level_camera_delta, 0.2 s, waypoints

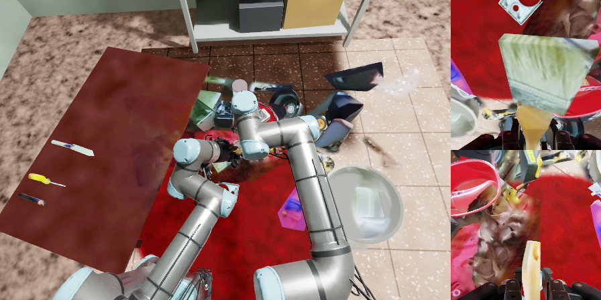R 21 896 413, 5 100 2, 55 -1 -84, 27. L -23 901 384, 49 81 32, -55 0 84, 36. Camera 1266, -7 91 40, 100 8 0

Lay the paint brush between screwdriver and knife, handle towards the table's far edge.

R500500500500500500539 L500500500500500500464
